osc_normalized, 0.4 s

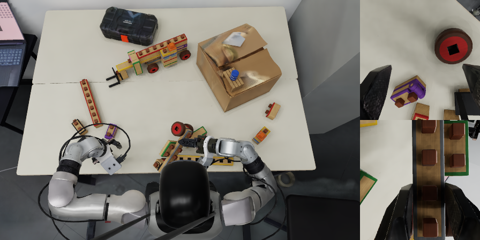R 229 -5 145, 24 84 -49, -13 53 84, 31. L 210 271 75, 6 -10 -99, -58 81 -12, 75. Camera 14 3 1034, 32 0 -95, -2 -100 -1

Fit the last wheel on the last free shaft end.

[0.000, 0.000, 0.000, 0.000, 0.000, 0.000, 1.00, -0.046, 0.060, -0.055, 0.078, 0.033, -0.028, -0.85]
